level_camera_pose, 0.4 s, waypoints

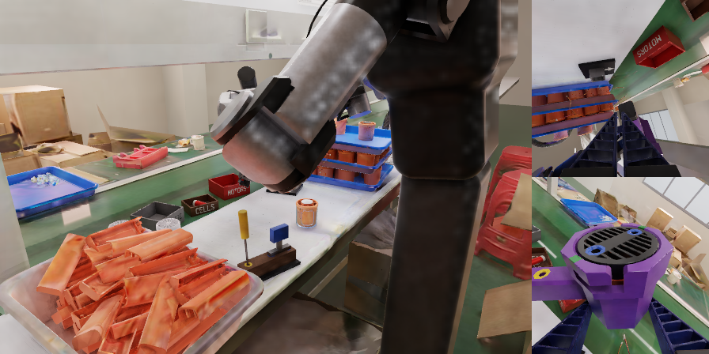R 0 239 1146, -93 31 21, 4 -47 88, 68. L -10 280 952, 5 64 77, -95 -20 24, 8. Camera 439, 0 34 94, 100 1 0
R500560536407531521504453588068 L498570488505564577405480524008

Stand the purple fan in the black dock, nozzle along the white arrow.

R502556527405530505484437576026 L504564481508545589437433540008
